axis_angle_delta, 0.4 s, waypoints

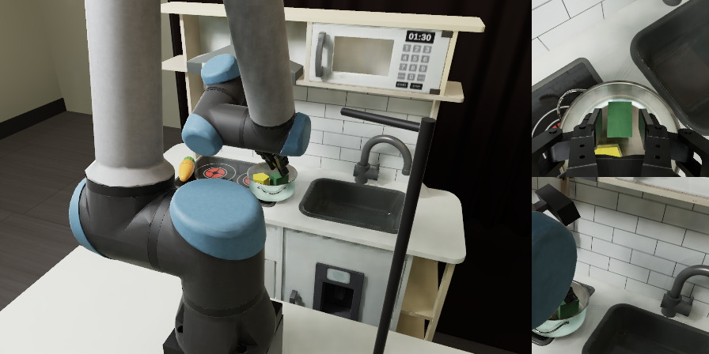R 430 68 67, 41 -27 -87, -56 -83 -1, 35. Camera -379 -203 520, 82 30 -49, 35 -94 1

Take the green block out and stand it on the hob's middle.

position: 0.4 -0.2 -2.7; rotation: 0.01 0.03 1.00 1.5; gripper: 3.5
